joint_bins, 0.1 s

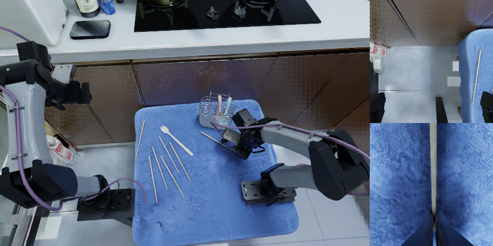R joints 24 70 27 -39 -3 -27, 163 -226 21, 11 10 -99, 78 -62 2, 2. L joints 13 74 90 -79 5 11, 274 357 296, 45 1 -89, 1 -100 -1, 90. Camera -186 10 840, 53 -2 -85, -6 -100 -1

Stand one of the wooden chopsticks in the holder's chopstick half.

143 129 146 109 141 124 0 128 128 128 128 128 128 255
